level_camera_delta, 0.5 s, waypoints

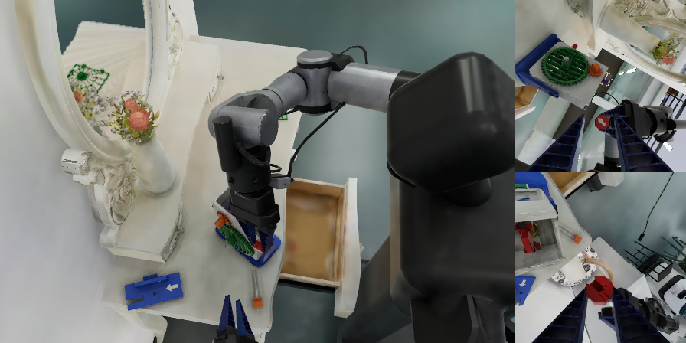R 6 871 308, 17 86 -48, 72 -44 -54, 31. L -52 907 196, -18 15 97, -49 -87 4, 40. Camera 1124, 0 87 49, 100 0 0

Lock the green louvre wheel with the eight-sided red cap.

R465521461500500500469 L500500500500500500501
